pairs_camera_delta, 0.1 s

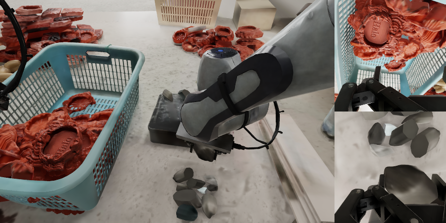R 112 129 718, 0 75 66, -93 -25 28, 70. L -348 -8 434, -3 35 94, -100 5 -5, 88. Camera 672, 0 -75 -66

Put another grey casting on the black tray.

R: position x=+1 y=-11 z=+3 rotation rx=+0.0 ry=+1.7 rz=+1.5 grip=-40
